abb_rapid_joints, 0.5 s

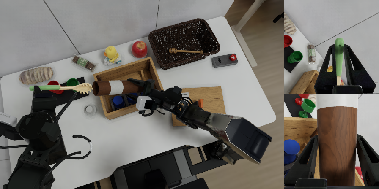R joints 39 106 -47 -49 10 -36, 353 -12 195, 67 73 -13, 63 -48 61, 50. L joints -30 97 -112 41 40 -67, 361 233 376, 94 18 -29, 34 -57 75, 11. Camera 132 9 855, 26 -9 -96, -31 -95 0
T_ROB_R: MoveAbsJ [38.6,105.7,-47.4,-49.1,10.1,-36.1], vmax, fine, tool0;
T_ROB_R: g_MoveTo 49.7;
T_ROB_L: MoveAbsJ [-30.5,97.1,-111.5,40.5,39.5,-67.3], vmax, fine, tool0;
T_ROB_L: g_MoveTo 11.3;

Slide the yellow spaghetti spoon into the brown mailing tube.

T_ROB_R: g_MoveTo 7.7;
T_ROB_L: MoveAbsJ [-34.4,96.8,-105.2,35.6,43.1,-69.6], vmax, fine, tool0;
T_ROB_L: g_MoveTo 0.0;
